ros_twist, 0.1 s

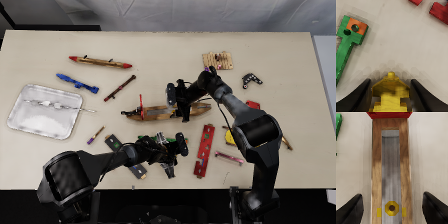R 346 -32 58, -6 50 -86, 99 11 -1, 64. L 167 -31 20, 9 -34 -94, -96 -27 1, 38. Camera 7 2 933, 34 -2 -94, 0 -100 2

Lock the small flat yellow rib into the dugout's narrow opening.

right_twist: {linear: {x: 0.000, y: 0.000, z: 0.000}, angular: {x: 0.00, y: 0.00, z: 0.00}}
right_gripper: {position: 0.064}
left_twist: {linear: {x: -0.010, y: -0.020, z: 0.012}, angular: {x: -0.03, y: -0.04, z: -0.06}}
left_gripper: {position: 0.000}
